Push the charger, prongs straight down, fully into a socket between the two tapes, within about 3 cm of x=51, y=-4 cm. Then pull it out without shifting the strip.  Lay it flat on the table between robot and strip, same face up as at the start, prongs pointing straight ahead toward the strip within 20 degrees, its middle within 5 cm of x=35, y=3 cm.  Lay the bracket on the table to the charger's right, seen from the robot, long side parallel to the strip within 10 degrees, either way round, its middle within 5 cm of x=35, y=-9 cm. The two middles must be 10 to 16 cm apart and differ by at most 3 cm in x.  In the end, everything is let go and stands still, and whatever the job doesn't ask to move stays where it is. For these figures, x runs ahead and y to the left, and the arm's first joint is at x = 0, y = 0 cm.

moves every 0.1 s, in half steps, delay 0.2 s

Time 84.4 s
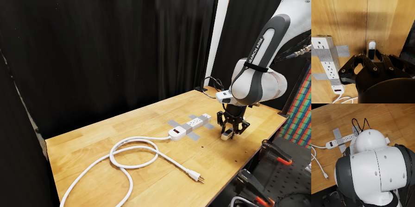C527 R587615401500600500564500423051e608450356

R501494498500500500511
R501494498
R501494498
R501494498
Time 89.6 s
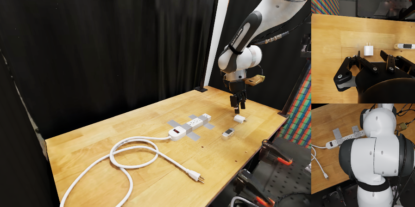C527 R616602436525593473427500432076e605459366

R499496496
R499496496
R497496495
R499496496
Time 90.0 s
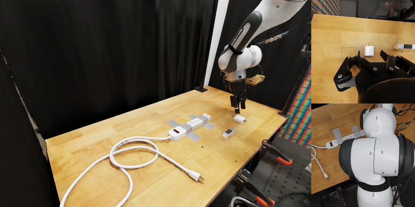C527 R616602436526593473427501432076e605459366

R499496496
R499496496
R499496496
R499498496
R499500496
R501500496
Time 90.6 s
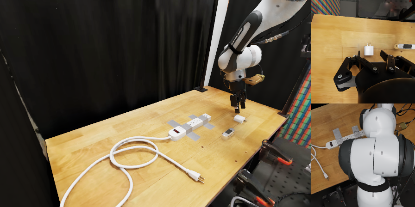C527 R616602436526593473427501432076e605459366

hold
hold
hold
hold
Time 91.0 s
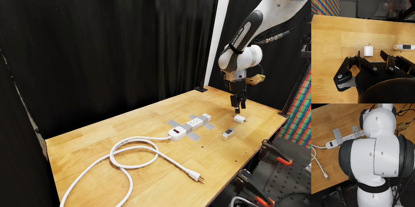C527 R616601435525593473427500432076e605458366

hold
R499514502
R497526503
R497540503
R496552507
R495558509
R492558512
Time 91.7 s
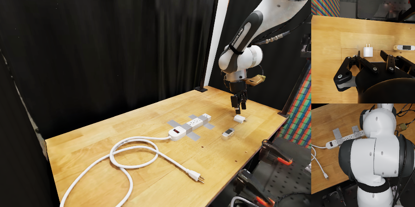C527 R617602434526593473427500432076e605459366

R491552514
R491546516
R490544518
R490542518
